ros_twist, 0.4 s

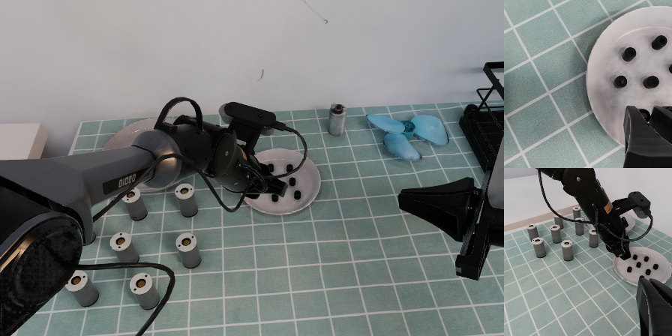R 300 -125 193, 50 80 -32, 85 -53 -1, 0. L 466 52 38, 45 -24 -86, -48 -88 -1, 11. Camera 18 36 566, 67 3 -74, -1 -100 -5

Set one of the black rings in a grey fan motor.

right_twist: {linear: {x: 0.000, y: 0.000, z: 0.000}, angular: {x: 0.00, y: 0.00, z: 0.00}}
right_gripper: {position: 0.000}
left_twist: {linear: {x: -0.114, y: 0.120, z: 0.105}, angular: {x: 0.01, y: 0.01, z: 0.13}}
left_gripper: {position: 0.005}
